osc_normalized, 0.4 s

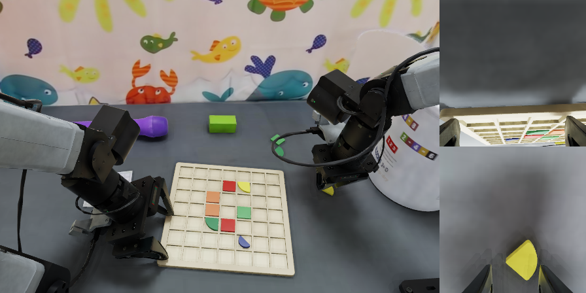R 234 -162 28, 14 1 -99, 11 -99 1, 34. L 145 159 21, -3 -53 -85, 99 -12 4, 80. Camera -151 123 521, 70 -11 -70, -9 -99 6

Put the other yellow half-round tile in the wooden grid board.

[0.014, -0.013, -0.052, 0.000, 0.000, 0.000, 0.30, 0.000, 0.000, 0.000, 0.000, 0.000, 0.000, -0.64]
